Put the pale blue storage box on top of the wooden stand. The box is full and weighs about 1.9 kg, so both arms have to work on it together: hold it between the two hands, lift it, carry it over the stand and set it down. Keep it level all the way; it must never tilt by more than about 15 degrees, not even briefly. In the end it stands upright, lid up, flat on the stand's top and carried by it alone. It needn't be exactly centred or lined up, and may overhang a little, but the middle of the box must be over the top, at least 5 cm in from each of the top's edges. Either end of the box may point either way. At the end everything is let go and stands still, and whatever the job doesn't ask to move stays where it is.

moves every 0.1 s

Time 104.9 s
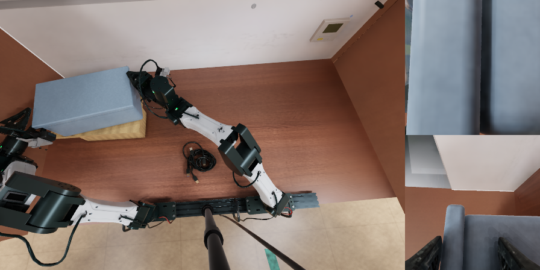C571 R432628354420504560504600500048 L356627315525503597503600496048

R502491500
R502491500
R502491500
R502491500
R501492500
R501492500
R501492500
R501491500
R506491501500500499500 L495496498501499503500
R511490502499501498500 L490493495502498505500
R517490502 L484493492502499504500
R524491505 L480493490502499504500
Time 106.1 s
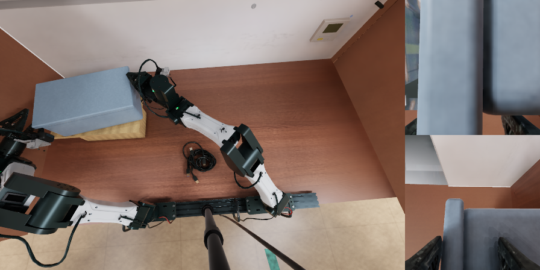C571 R433628352418507557507600497048 L353626313523503597502600496048

R533485502501503501500 L479489487501498503500
R537481500502504501500 L483487485501498502500
R534480504502505501500 L488485488501500503500
R531472506504506503500 L492485490501500503500
R529462505505507505500 L496484492502500504500
